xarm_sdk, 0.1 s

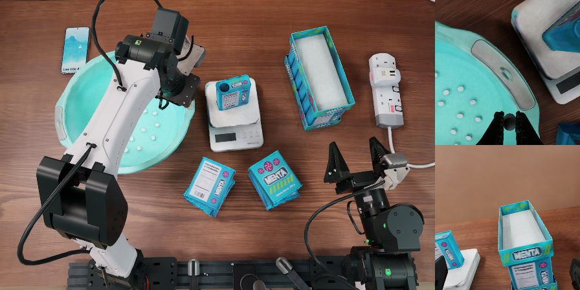R 244 -220 196, 99 17 -2, 16 -96 -22, 88. L 382 131 162, 21 -12 -97, -45 -89 1, 8. Camera 25 43 903, 30 1 -95, -1 -100 -2
right.set_servo_cartesian([243.7, -220.3, 196.2, -94.9, -77.1, -75.6])
right.set_gripper_position(850)
left.set_servo_cartesian([382.1, 131.2, 161.9, 179.2, -14.2, -26.5])
left.set_gripper_position(75)

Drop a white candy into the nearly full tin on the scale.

right.set_servo_cartesian([243.7, -220.3, 196.3, -94.8, -77.1, -75.7])
left.set_servo_cartesian([393.6, 90.9, 182.8, 178.9, -17.1, -25.9])
left.set_gripper_position(0)
